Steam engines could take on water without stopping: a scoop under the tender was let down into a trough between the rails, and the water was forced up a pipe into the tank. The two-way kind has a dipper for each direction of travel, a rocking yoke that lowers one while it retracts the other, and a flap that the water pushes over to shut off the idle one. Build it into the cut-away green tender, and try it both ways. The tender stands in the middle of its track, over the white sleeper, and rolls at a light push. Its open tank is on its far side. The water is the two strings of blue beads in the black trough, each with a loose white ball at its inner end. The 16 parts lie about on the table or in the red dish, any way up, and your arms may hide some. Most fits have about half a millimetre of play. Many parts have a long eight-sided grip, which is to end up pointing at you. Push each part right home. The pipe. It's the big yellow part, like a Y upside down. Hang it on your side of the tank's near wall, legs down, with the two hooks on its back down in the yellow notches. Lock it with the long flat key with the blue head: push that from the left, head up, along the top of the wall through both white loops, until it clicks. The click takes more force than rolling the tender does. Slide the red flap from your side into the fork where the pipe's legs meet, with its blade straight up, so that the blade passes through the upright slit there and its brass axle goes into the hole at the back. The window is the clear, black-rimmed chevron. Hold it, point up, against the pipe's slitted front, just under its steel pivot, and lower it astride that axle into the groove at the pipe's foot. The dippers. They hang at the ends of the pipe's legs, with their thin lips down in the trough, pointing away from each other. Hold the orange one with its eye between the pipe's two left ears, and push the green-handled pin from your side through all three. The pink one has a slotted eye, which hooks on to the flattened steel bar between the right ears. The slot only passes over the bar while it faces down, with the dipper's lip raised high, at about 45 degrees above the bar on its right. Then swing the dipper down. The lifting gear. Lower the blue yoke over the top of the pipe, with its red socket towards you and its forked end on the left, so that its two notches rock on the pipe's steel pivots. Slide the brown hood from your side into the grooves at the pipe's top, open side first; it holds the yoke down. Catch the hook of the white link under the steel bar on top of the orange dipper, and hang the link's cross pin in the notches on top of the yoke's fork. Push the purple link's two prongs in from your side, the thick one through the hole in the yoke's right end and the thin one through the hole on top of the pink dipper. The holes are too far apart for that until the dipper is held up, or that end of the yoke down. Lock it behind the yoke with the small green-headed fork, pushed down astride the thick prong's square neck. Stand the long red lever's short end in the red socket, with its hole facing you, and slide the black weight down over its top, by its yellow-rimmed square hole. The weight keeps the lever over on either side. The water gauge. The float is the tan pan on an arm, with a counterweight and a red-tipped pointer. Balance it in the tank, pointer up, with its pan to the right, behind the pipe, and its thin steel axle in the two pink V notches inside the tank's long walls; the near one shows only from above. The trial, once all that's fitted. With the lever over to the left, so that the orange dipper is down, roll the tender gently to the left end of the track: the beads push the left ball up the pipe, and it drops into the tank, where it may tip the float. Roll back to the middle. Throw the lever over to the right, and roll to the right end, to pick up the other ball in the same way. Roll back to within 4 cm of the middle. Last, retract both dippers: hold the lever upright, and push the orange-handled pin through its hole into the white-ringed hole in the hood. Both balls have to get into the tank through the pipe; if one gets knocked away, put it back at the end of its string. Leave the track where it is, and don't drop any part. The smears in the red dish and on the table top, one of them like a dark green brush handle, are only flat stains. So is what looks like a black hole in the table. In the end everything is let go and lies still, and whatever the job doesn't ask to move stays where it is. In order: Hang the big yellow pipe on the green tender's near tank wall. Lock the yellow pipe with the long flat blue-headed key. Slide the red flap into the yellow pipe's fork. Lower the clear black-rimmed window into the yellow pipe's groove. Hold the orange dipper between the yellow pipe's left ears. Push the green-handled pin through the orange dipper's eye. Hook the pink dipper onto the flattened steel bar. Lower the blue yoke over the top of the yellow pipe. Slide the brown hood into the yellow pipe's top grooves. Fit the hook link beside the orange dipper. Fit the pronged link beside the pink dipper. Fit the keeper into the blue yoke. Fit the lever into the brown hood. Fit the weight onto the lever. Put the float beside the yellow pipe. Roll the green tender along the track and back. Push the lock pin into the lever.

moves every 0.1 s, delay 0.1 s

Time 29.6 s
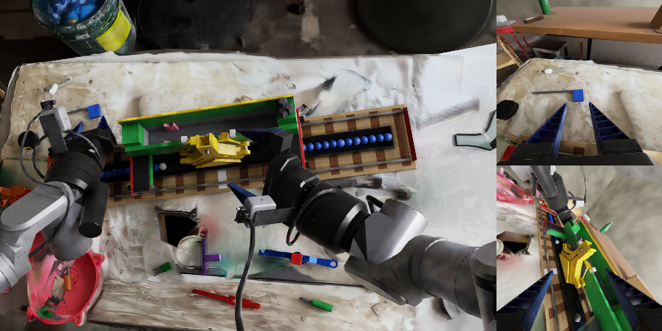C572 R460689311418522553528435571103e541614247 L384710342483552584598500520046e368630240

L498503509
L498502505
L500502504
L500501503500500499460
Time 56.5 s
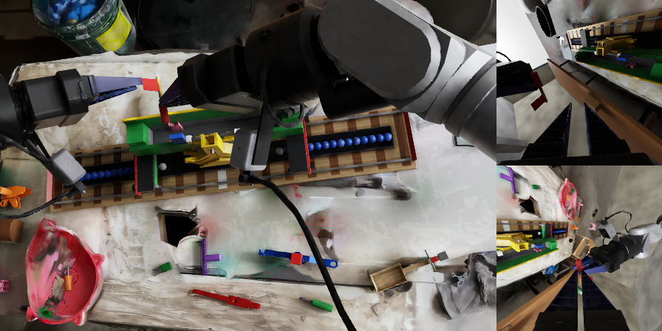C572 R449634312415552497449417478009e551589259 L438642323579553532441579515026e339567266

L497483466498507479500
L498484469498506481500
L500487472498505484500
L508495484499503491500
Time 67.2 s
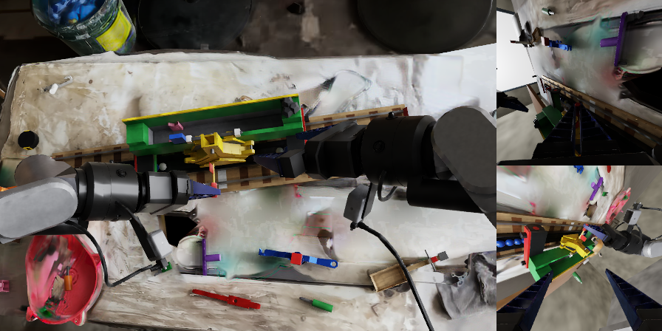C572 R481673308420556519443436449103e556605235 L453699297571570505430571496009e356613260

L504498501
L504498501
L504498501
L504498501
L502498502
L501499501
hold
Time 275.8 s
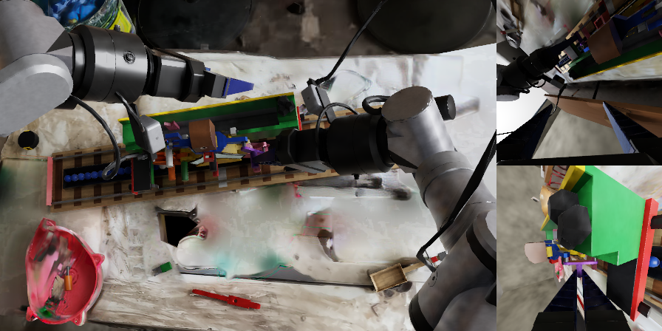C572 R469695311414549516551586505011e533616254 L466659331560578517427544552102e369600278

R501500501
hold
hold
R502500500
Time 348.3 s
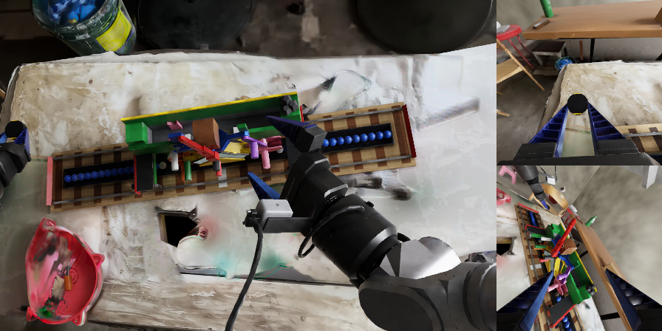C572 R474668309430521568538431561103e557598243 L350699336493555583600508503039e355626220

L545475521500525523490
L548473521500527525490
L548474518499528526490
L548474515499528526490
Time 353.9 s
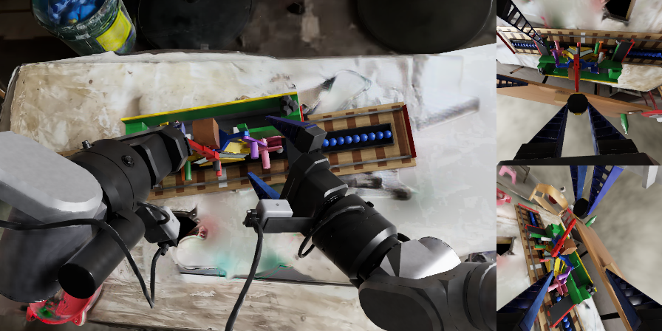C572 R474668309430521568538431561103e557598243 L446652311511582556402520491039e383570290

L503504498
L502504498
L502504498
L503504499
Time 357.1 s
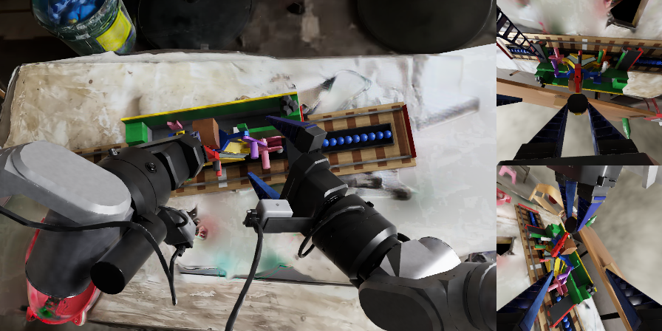C572 R474668309430521568538431561103e557598243 L449663311512583555402520491039e387577290

L503516499
L503514500499500500490
L502513500
L501508500
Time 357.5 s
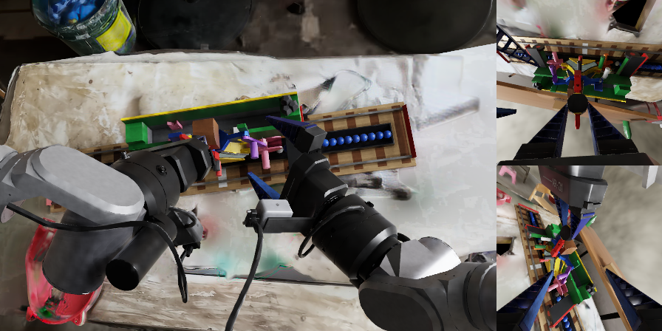C572 R474668309430521568538431561103e557598243 L449669311512583554402520491039e388580289

L501503499
hold
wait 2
L501501499499501500514
L501501499499501500510
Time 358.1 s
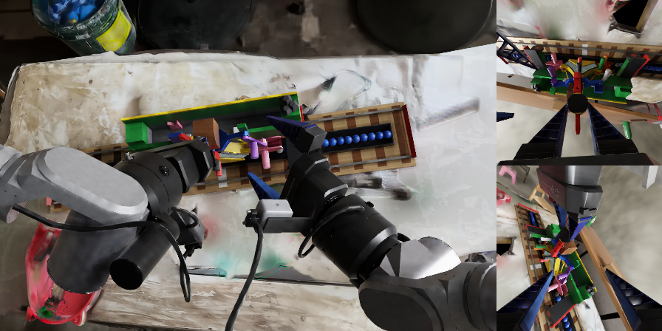C572 R474668309430521568538431561103e557598243 L450670311512584554402520491039e388581289

L500500500500500500508
L499499501
hold
hold
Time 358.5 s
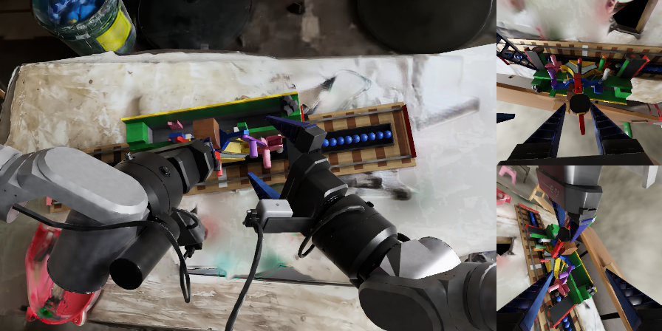C572 R474668309430521568538431561103e557598243 L450670311512584553402520491048e388581289

L498488492
L495475483499500499500
L488490482497502491500
L480511483495504484500
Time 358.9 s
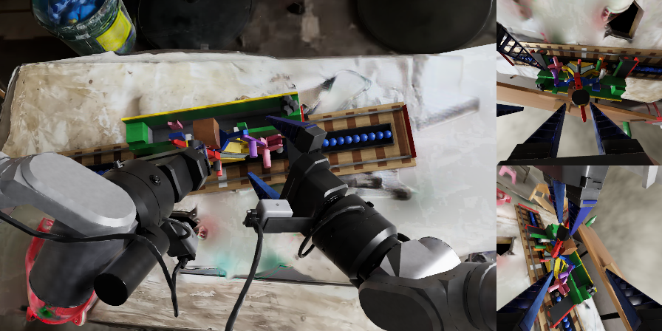C572 R474668309430521568538431561103e557598243 L449665306516584552403523492048e384580288

L472537480494505488460e437526475
L476548484495506491460e448535470
L478554487496505495466
L479552493498504498485
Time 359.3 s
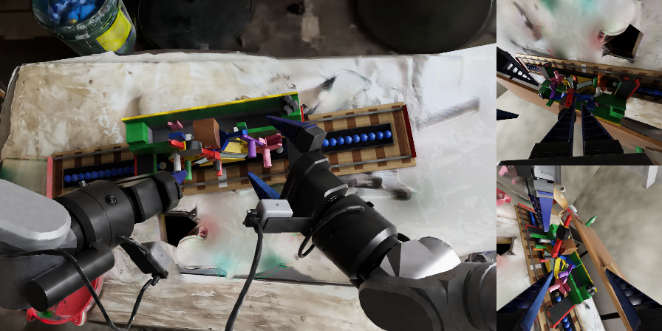C572 R474668309430521568538431561103e557598243 L442679300536582544408540499007e364588281

L487545497498503499500
L490539503499502500500e493524483
L499528506e499522487
L502521507
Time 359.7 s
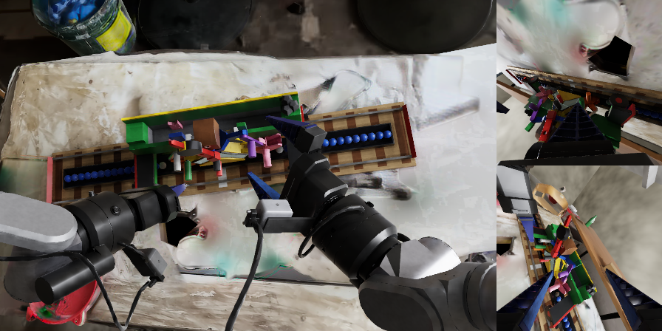C572 R474668309430521568538431561103e557598243 L438696300540582541409542504000e360598275

L503509506
L500503502
hold
hold
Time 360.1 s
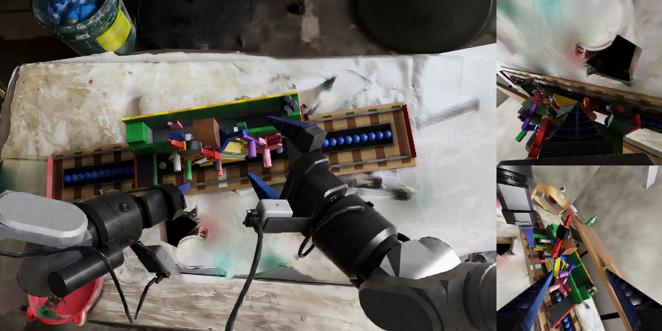C572 R474668309430521568538431561103e557598243 L439700301539582541409542503000e361601274

L500500502
L500500504
L500500503
L500499504
L501499505
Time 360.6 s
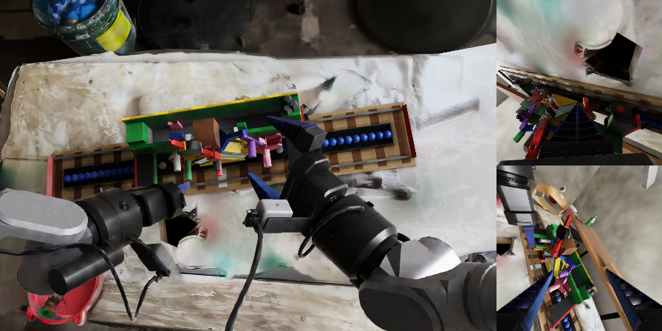C572 R474668309430521568538431561103e557598243 L439700302539583541409542503000e361601274

L501499505
L501499505
L500499504
L500499505500501500500
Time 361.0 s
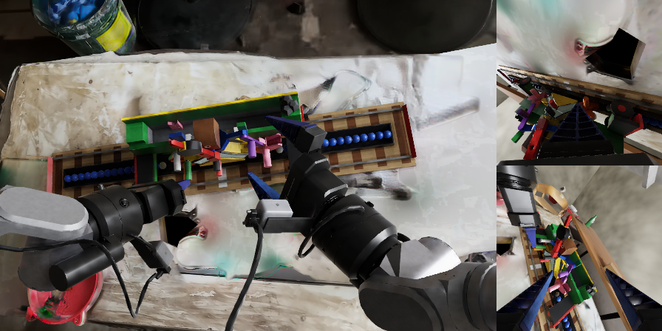C572 R474668309430521568538431561103e557598243 L439700303539583540409542503000e361600274

L500499504
L499499503
L498499501
L498499500
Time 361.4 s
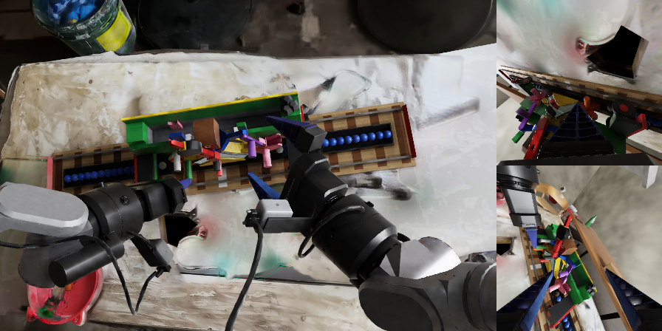C572 R474668309430521568538431561103e557598243 L439700303540583540409542503000e361600274

L498499499
L498500498
L498501497
L498501496
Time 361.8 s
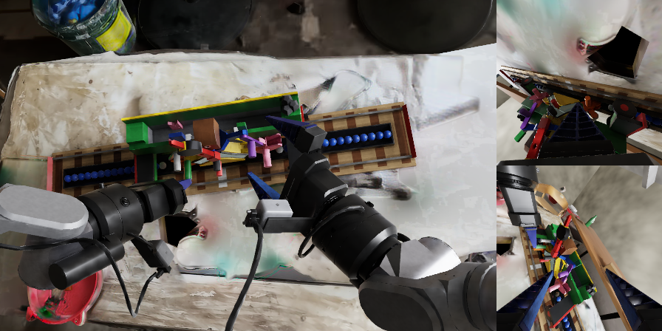C572 R474668309430521568538431561103e557598243 L439700303540582540409542504000e361600274

L498501496
L498501498
L498501499
hold
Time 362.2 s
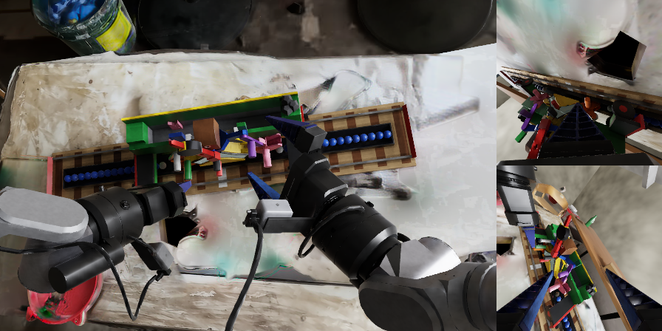C572 R474668309430521568538431561103e557598243 L439700302540582540409542504000e361600274

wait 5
R512498503502507497460 L492487497499498498500
R525497506505515493460 L485474494498496496500
R538500504504520488460 L482467505496487486500
R545503501501522484461 L483464514493479477500
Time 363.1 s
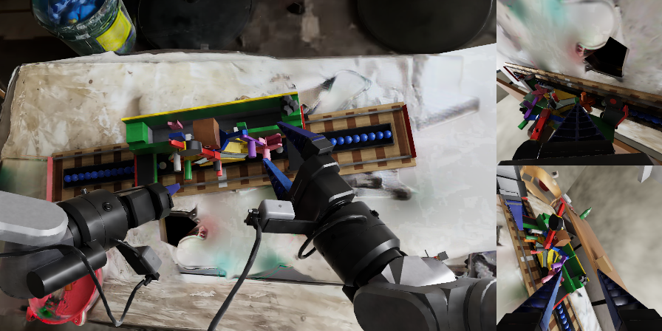C572 R481668310443524578540424552063e558599239 L435693301543581540412548497000e354597271

R547508494496521479473 L481472517491477475540
R548512488492520475489 L486475518492477473540
R546514480486515473500 L485481519492476474540
R543516474482511473500 L484485519491476475540
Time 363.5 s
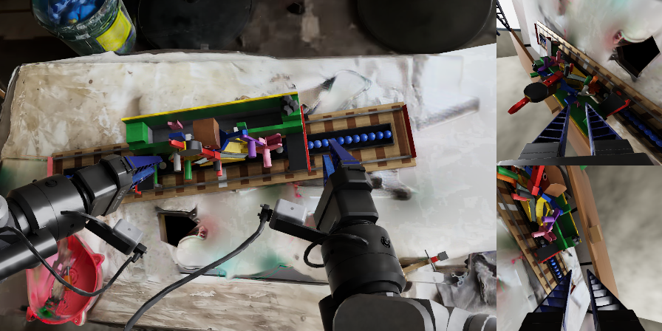C572 R503674306481546587525417549030e560599234 L430681308557568546443573463038e340595258

R538513471479505474500e504490503 L486489519492477476540
R535514467476501475500 L486491518492477476540
R533510466475499477500 L489495516492477476526
R529509464473496478500 L489496517492478476511
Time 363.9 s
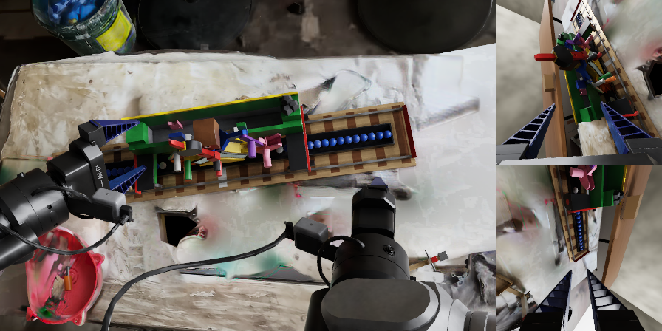C572 R520682291511576565499435576030e562595236 L425676315561553558489579439096e336603243

R525506464473493481500 L490499516493481478500
R523504464473491483500 L490501515494482482500
R520502469476491487500 L495505511495486486500
R516500474480492490500 L501507508497490489500
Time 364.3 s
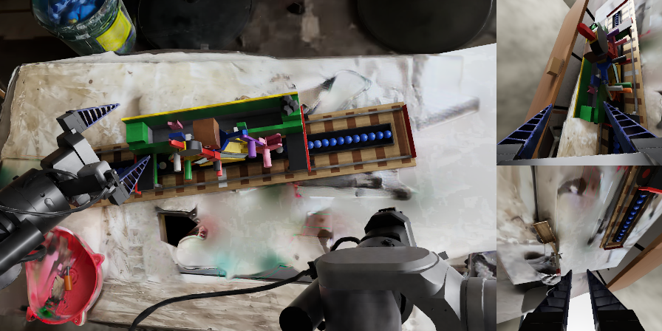C572 R530686274528591530477476594030e561590242 L422676321558543569529569434102e341614230

R513498479484494492500 L501505504498495495500
R510499484487495494500
R505499493493497497500
R502499500 L499499502
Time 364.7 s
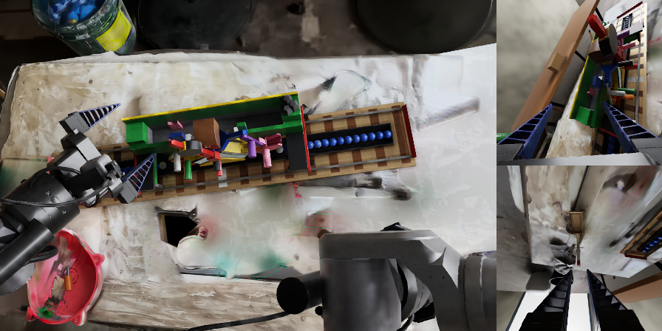C572 R534686265535593512468500595030e561588245 L422678322556541572538564434102e344618227

L499499502
hold
hold
R504509502501499500500
R507519503
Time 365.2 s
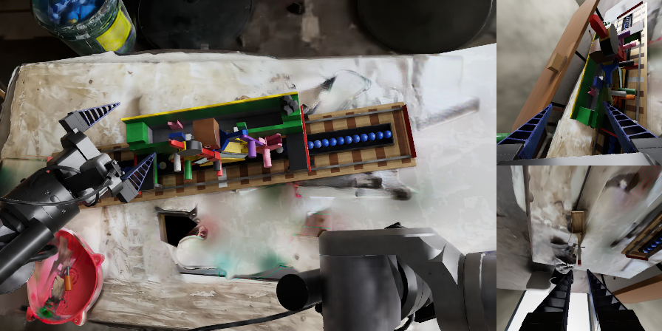C572 R534686265535593512467501594030e561588246 L422678322556541572538565434102e344618227

R509523500
R509522501
R508518501
R507515500
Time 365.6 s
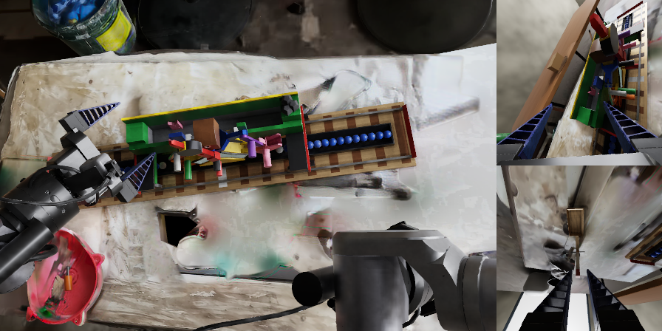C572 R538694267535593512467500594030e560590245 L422678322556541572538565434102e344618227

R504510500
R503506499
R501503499500499500470
R500502498500500500470
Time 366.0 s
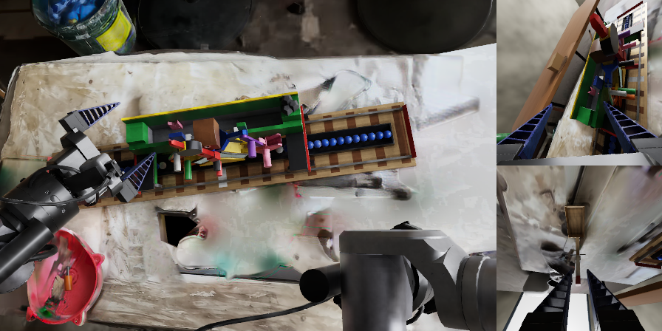C572 R539698267535593512467500594023e560592244 L422678322556541572538565434102e344618227

R500501497500500501485
R500501498500500501493
R499501498499500500493
R499501498499500500493
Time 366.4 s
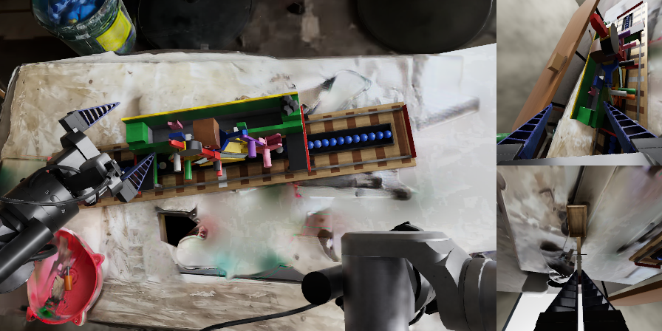C572 R539698267535593513466500594008e560591244 L422678322556541572538565434102e344618227

R499490498
R499478498
R500472501
R499473501
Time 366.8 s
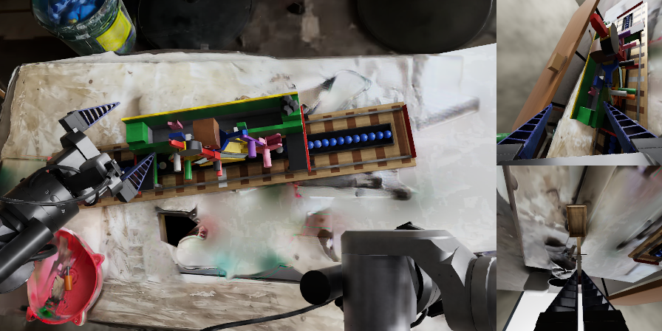C572 R539692266535593512467501594008e561588244 L422678322556541572538565434102e344618227

R499484501
R498495502
hold
hold
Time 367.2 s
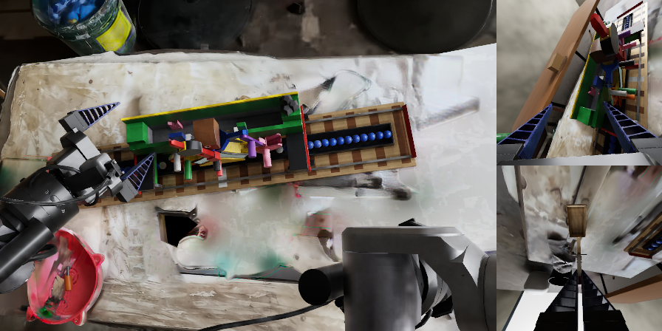C572 R539687266535593512466500594008e563584244 L422678322556541572538565434102e344618227

hold
R495487509502506501493
R489474516503512503493
R482466530505520505493
R478464536506525505493
R473467544509528505493
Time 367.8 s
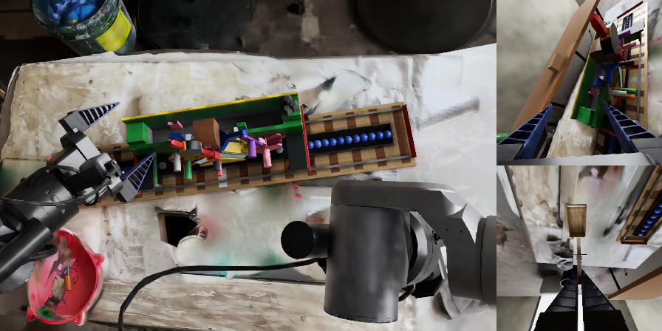C572 R534677273533594507489496599008e561581249 L422678322556541572538565434102e344618227

R471471544508531505493
R469474544508532506493
R468475544508533505493
R466477541507535505493e470493532
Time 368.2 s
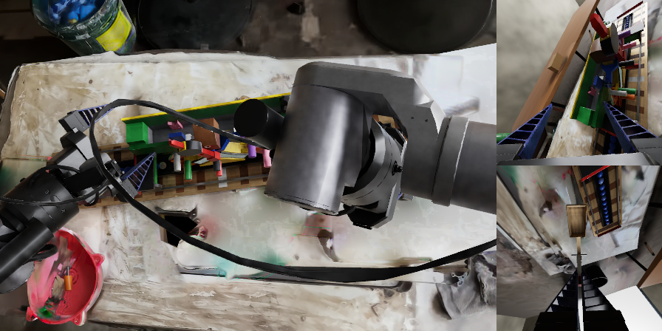C572 R523665291528596503536486592008e553581260 L422678322556541572538565434102e344618227

R464478540508536506493e469488531
R465480538507535504493
R463481534506536505493
R460483531506537505493
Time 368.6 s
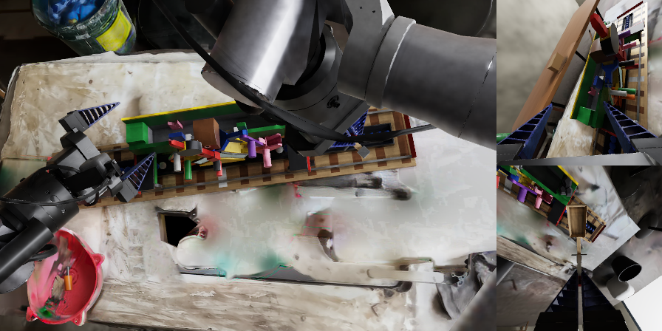C572 R508656306522598499579483559008e540579272 L422678322556541572538565434102e344618227

R460484528505536505493e466486520
R458486524504536506493e468482517
R461486525505536505493
R457489519503536505493
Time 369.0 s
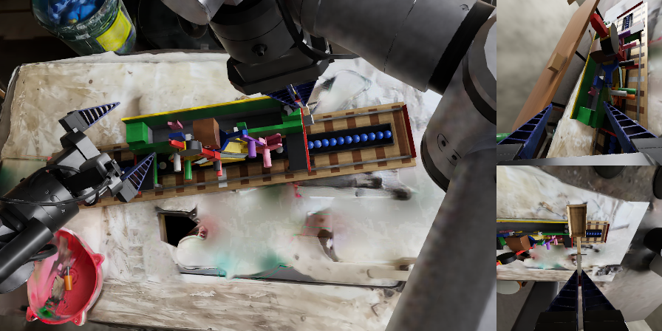C572 R491650318513599497599487507008e527576280 L422678322556541572538565434102e344618227

R455489516502536506493
R454490513501536507493
R454491511501536507493e476491505
R452494508500536508493e479492504
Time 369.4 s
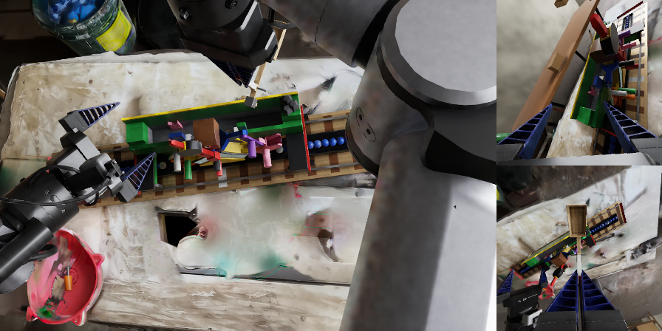C572 R472645324502600495589496454008e515575284 L422678322556541572538565434102e344618227

R454495507499536507493
R452498503497535508493
R449499502497534509493
R451506500496533509493
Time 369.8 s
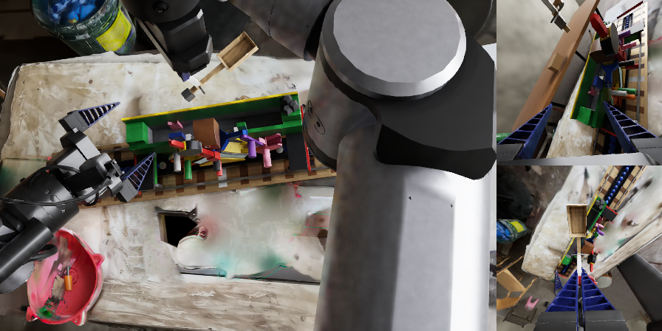C572 R451644326488599496551503414008e507574285 L422678322556541572538565434102e344618227

R453512498495532510493
R465522497496524508493
R475528495497515505493
R489528495498507502493
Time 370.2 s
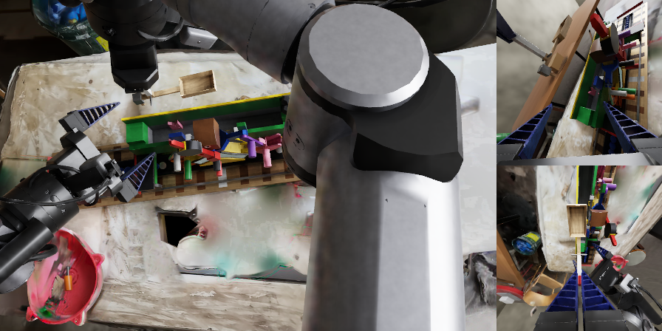C572 R433649327474597499512503401008e503579285 L422678322556541572538565434102e344618227

R498525496
R502515499
R500506499
hold
